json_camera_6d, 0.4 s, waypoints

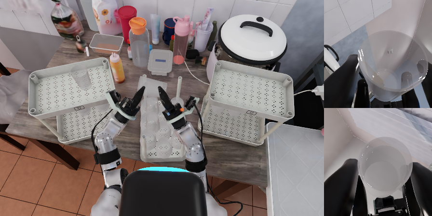R -5 -55 662, -51 -86 -8, -5 -6 100, 51. L -58 -64 661, 60 -78 -20, -1 24 -97, 58. Camera 907, 2 -51 -86
{"right": {"position": [-0.005, -0.055, 0.662], "rotation": [0.861, -0.508, 0.009, -0.046, -0.062, 0.997], "gripper": 0.051}, "left": {"position": [-0.058, -0.064, 0.661], "rotation": [-0.802, -0.582, -0.137, -0.010, 0.242, -0.970], "gripper": 0.058}}

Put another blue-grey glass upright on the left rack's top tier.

{"right": {"position": [-0.004, -0.055, 0.662], "rotation": [0.863, -0.506, 0.008, -0.046, -0.063, 0.997], "gripper": 0.038}, "left": {"position": [-0.057, -0.064, 0.661], "rotation": [-0.801, -0.583, -0.138, -0.011, 0.244, -0.970], "gripper": 0.041}}
